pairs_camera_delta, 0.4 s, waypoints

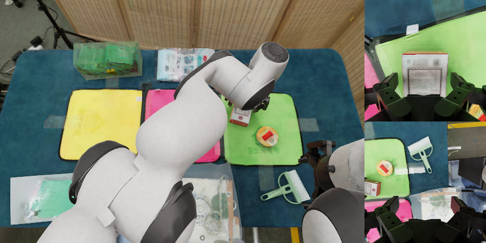R 265 131 501, -1 33 94, -10 94 -33, 85. L 226 -54 871, 0 35 94, 96 26 -10, 85. Camera 824, 0 -36 -93

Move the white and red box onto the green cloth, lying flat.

L: position x=-2 y=-17 z=-56 rotation rx=-0.9 ry=-0.2 rz=-0.1 grip=+1
